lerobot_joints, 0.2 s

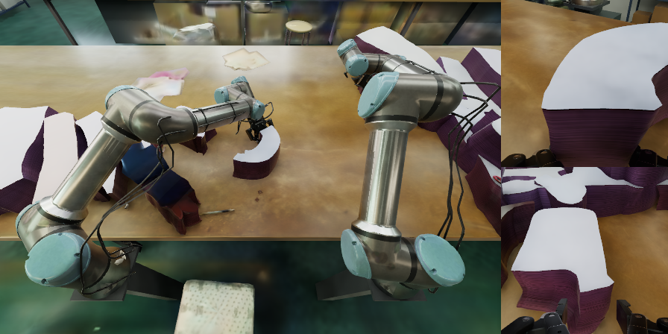R joints 83 -38 53 -97 -134 -77, 768 -627 128, -20 -67 -71, -96 29 0, 57. L joints 50 -27 48 -95 -136 -68, 566 -84 22, -61 -43 -67, -57 82 -1, 69. Camera -112 -2 762, 58 0 -81, 0 -100 0
{"right_j1.pos": 82.5, "right_j2.pos": -38.0, "right_j3.pos": 53.4, "right_j4.pos": -96.5, "right_j5.pos": -133.7, "right_j6.pos": -77.3, "right_grip.pos": 65, "left_j1.pos": 50.1, "left_j2.pos": -26.9, "left_j3.pos": 48.1, "left_j4.pos": -95.1, "left_j5.pos": -136.0, "left_j6.pos": -67.7, "left_grip.pos": 79}

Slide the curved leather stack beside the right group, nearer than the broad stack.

{"right_j1.pos": 82.7, "right_j2.pos": -38.8, "right_j3.pos": 51.3, "right_j4.pos": -93.5, "right_j5.pos": -133.7, "right_j6.pos": -77.0, "right_grip.pos": 65, "left_j1.pos": 49.5, "left_j2.pos": -26.9, "left_j3.pos": 49.3, "left_j4.pos": -101.3, "left_j5.pos": -137.2, "left_j6.pos": -74.8, "left_grip.pos": 33}
